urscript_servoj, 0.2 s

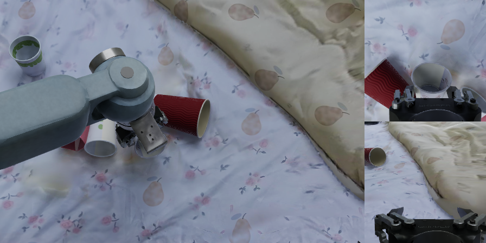R joints -110 76 72 136 17 -31 -39, 309 -326 114, 80 22 -56, 29 -96 4, 104. L joints -30 -52 72 -95 12 2 69, 517 123 63, 20 -3 -98, -51 85 -13, 61. Camera 124 36 913, 45 1 -89, 2 -100 0
servoj([-1.9190, 1.3333, 1.2612, 2.3799, 0.2961, -0.5462, -0.6846]) # right
rq_move(0) # right
servoj([-0.5272, -0.9037, 1.2531, -1.6610, 0.2137, 0.0432, 1.2008]) # left
rq_move(105) # left

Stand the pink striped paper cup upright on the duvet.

servoj([-0.5188, -0.8830, 1.2159, -1.5901, 0.0676, 0.0050, 1.1945]) # left
rq_move(110) # left
